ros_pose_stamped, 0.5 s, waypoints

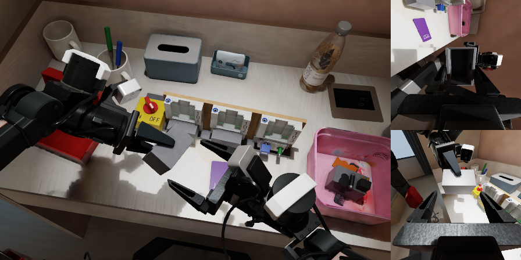R 246 41 225, 35 94 -5, 93 -35 -13, 93. L 264 96 229, 4 -89 -45, -5 -45 89, 53. Camera 46 -7 692, 49 10 -86, 21 -98 0
right_pose: {position: {x: 0.2462, y: 0.0413, z: 0.2252}, orientation: {x: -0.621, y: -0.374, z: -0.538, w: 0.429}}
right_gripper: {position: 0.0925}
left_pose: {position: {x: 0.2641, y: 0.0960, z: 0.2292}, orientation: {x: 0.852, y: -0.008, z: 0.030, w: 0.523}}
left_gripper: {position: 0.0529}

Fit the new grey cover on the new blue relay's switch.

right_pose: {position: {x: 0.2577, y: 0.0762, z: 0.2185}, orientation: {x: -0.630, y: -0.376, z: -0.528, w: 0.427}}
right_gripper: {position: 0.0935}
left_pose: {position: {x: 0.2645, y: 0.0951, z: 0.2287}, orientation: {x: 0.852, y: -0.010, z: 0.029, w: 0.523}}
left_gripper: {position: 0.0125}
